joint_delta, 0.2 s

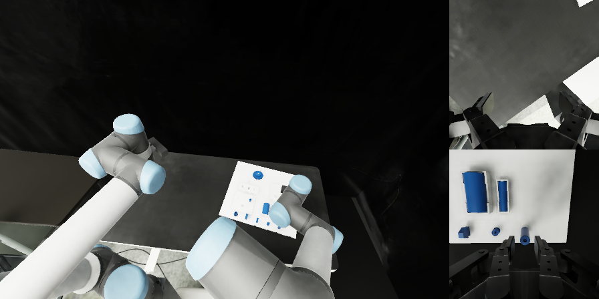R joints -218 -108 145 -127 -90 -23, 302 -320 84, 0 0 -100, -27 -96 0, 27. L joints -204 -117 115 -90 -89 18, 335 247 307, 3 0 -100, -68 -74 -2, 85. Camera -127 -43 964, 70 1 -71, 3 -100 3

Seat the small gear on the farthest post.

R502497498505499502501
